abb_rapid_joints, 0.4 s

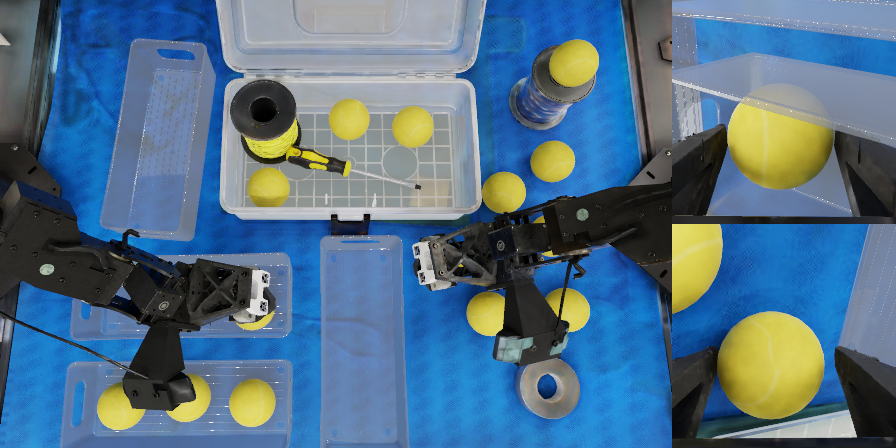R joints 10 3 47 2 16 -92, -56 -126 30, -6 38 -92, -16 91 39, 61. L joints -19 3 49 21 9 49, -108 114 38, -11 -50 -86, -5 87 -50, 53. Camera -137 10 678, 20 0 -98, 1 -100 0
T_ROB_R: MoveAbsJ [10.1,3.4,47.3,1.6,16.4,-91.7], vmax, fine, tool0;
T_ROB_R: g_MoveTo 61.0;
T_ROB_L: MoveAbsJ [-19.2,2.6,48.6,20.9,8.7,49.3], vmax, fine, tool0;
T_ROB_L: g_MoveTo 52.8;

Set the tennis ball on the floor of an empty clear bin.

T_ROB_R: MoveAbsJ [9.8,3.3,47.3,1.4,16.3,-91.2], vmax, fine, tool0;
T_ROB_R: g_MoveTo 62.4;
T_ROB_L: MoveAbsJ [-18.5,2.4,48.3,21.4,8.4,48.7], vmax, fine, tool0;
T_ROB_L: g_MoveTo 47.1;
